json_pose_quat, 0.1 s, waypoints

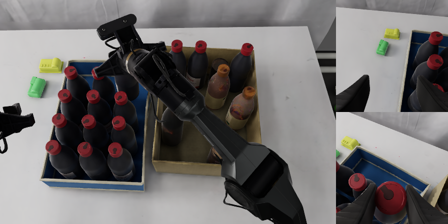R 450 92 287, 67 35 -65, 45 -89 -2, 31. L 295 335 302, 76 10 -65, 12 -99 0, 54. Camera -3 0 865, 46 -2 -89, -2 -100 1
{"right": {"position": [0.450, 0.092, 0.287], "rotation": [0.105, -0.885, -0.209, -0.403], "gripper": 0.031}, "left": {"position": [0.295, 0.335, 0.302], "rotation": [0.028, -0.906, -0.056, -0.420], "gripper": 0.054}}

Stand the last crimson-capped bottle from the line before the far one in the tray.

{"right": {"position": [0.453, 0.096, 0.241], "rotation": [0.084, -0.894, -0.187, -0.398], "gripper": 0.000}, "left": {"position": [0.294, 0.335, 0.303], "rotation": [0.029, -0.907, -0.053, -0.417]}}
